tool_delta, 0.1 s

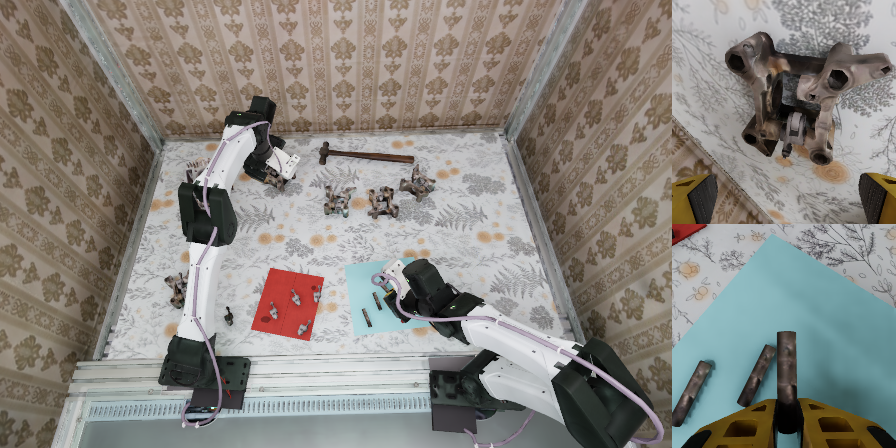R 113 886 340, -43 78 46, 73 0 68, 9. L -217 855 731, -2 94 34, -46 29 -84, 73. Camera 946, -2 85 52, 100 3 0

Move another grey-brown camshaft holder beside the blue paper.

R500500500500500500491 L507503507498502504501
